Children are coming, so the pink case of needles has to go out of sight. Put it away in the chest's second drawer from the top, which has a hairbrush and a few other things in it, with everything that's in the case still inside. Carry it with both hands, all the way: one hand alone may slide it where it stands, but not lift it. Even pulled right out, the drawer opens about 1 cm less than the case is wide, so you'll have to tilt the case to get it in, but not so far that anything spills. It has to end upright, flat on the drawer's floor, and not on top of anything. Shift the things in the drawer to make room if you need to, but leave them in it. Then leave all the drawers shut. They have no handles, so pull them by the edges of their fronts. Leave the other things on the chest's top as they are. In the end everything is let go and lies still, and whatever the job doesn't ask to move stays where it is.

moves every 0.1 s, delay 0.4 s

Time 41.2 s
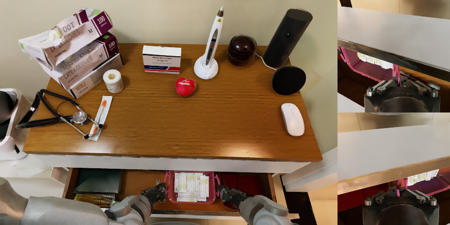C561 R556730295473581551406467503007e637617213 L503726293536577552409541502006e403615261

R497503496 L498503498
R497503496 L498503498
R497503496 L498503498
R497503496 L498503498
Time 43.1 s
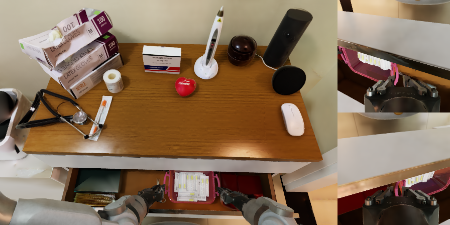C561 R556727292468581548408462503019e641613212 L500723290537580548409541502020e397611257

R495469473501500504500 L497465489500501497500
R497479481502500503500 L500481494e492489486
R498487484 L501489499e496496489
R499489487501501501500 L500492499
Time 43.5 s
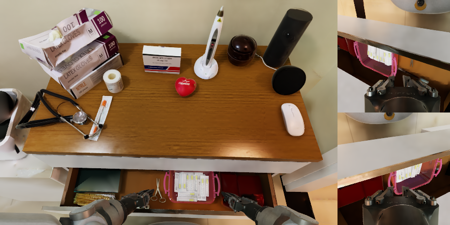C561 R557711284462579549411455503019e648599210 L491707283546577545414550502020e383597246

R498491490e502492495 L500494499
R498494491 L500496499
R499494495500500501500 L500497500
R499494497
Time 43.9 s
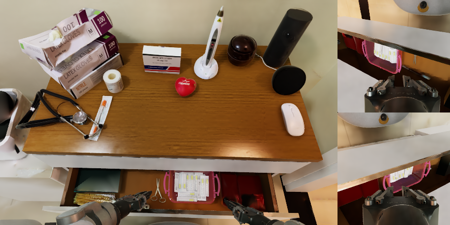C561 R556704277460576551412452502019e652590210 L490699280547576544414552502020e379591241

R499495497
R499495496501500501500
R499495496
R499496494
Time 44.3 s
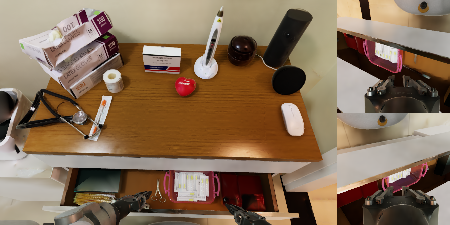C561 R556701273460576551413452503019e652588209 L490698280548576544415552502020e379590240

R498496497
R498498498
R498499500
R499499500
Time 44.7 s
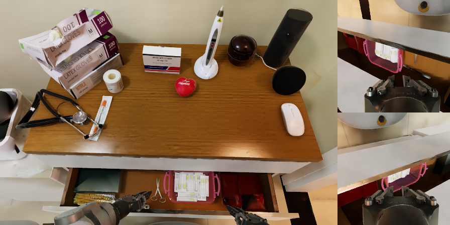C561 R556700272459575552413451502019e653586209 L490698280548576544415552502020e379590240

hold
R499501496501501501480
R499502493501501501480
R499508483501501500488
R499510480503502500500
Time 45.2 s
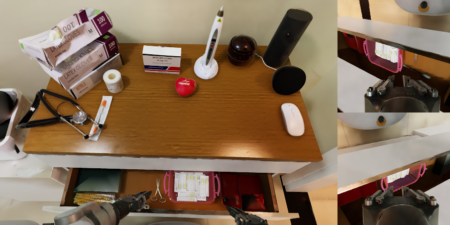C561 R556700272459575552413451502019e653586209 L490698280548576544415552502020e379590240

R500514473502502500500
R501516473502502500500
R500519479
R500522484
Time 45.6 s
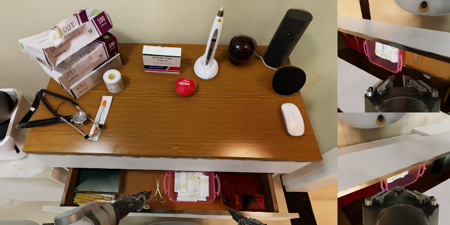C561 R556700269459573555413450502000e652587207 L490698280548576544415552502020e379590240

R501524494e489517481
R501526499e488519480
R502521507
R502515513
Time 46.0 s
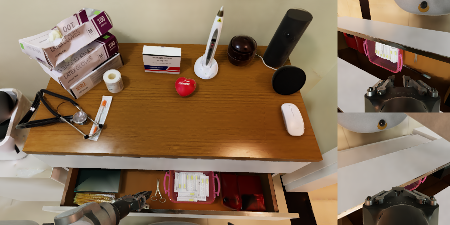C561 R556707260460572557413450502000e650591203 L490698280548576544415552502020e379590240

R501507521
R501503525
R501500528
R501499529
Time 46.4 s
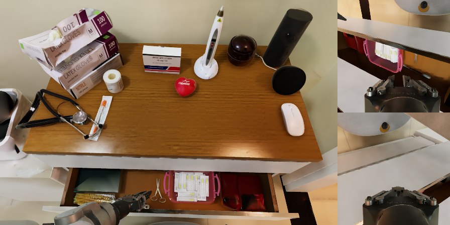C561 R556715260460572557413450502000e647597198 L490698280548576544415552502020e379590240

R501497534
R502495541504502500500e495511501
R502495542504502500500e494512501
R502496540503501500500
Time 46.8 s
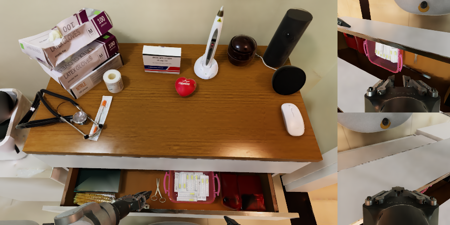C561 R556717266460573555413450503000e646600199 L490698280548576544415552502020e379590240

R502496538
R502496538
R502496537
R502496538
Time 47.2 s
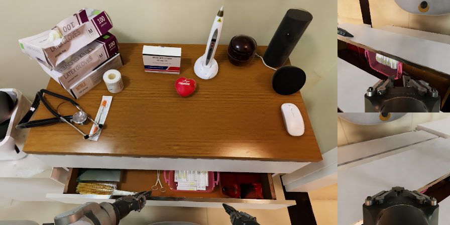C561 R556717278460573556413450503000e644603200 L490698280548576544415552502020e379590240

R502496536
R503496533
R503496527
R502496523
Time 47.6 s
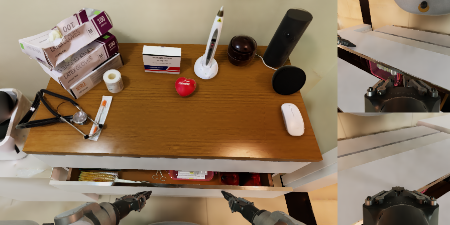C561 R556718289460573556413450502000e643607203 L490698280548576544415552502020e379590240

R502497520
R502497518
R502497516
R502497514
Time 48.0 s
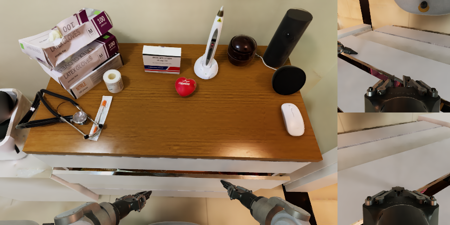C561 R556717298460572557413451502000e641610206 L490698280548576544415552502020e379590240

R502497513
R502497512
R502497512
R502496513
